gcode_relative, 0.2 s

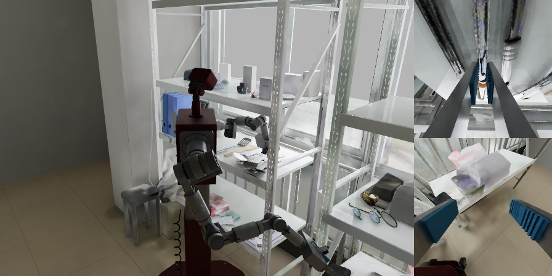R 516 -390 -106, 74 -3 -67, -3 -100 2, 74. L 446 408 28, 28 22 -93, -64 77 -1, 10. Base. Head 50 46. Camera -22 -1387 825, 3 94 -34, 100 -4 0

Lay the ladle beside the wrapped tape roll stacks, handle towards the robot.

T2 G91 G1 X3.6 Y-10.4 Z7.9 A0.0 B0.0 C0.8 S0.0
